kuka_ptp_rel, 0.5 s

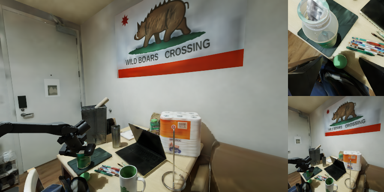R joints 6 113 93 -44 -14 -29, 469 88 138, 40 28 -87, 61 -79 2, 78. Camera 233 -622 558, 74 66 -10, 67 -75 -1

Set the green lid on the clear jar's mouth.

PTP_REL {A1 -5.00, A2 6.93, A3 -4.42, A4 3.04, A5 -6.58, A6 -16.26}
GRIP(78.2)
